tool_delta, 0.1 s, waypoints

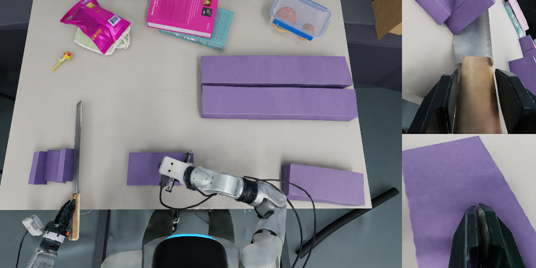R -85 786 88, -78 56 27, 33 1 94, 0. L -357 824 -19, 23 31 92, 66 -75 9, 32. Camera 854, 4 97 24, 100 -4 0

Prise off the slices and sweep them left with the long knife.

R517500489501496500500 L485520504501501508468
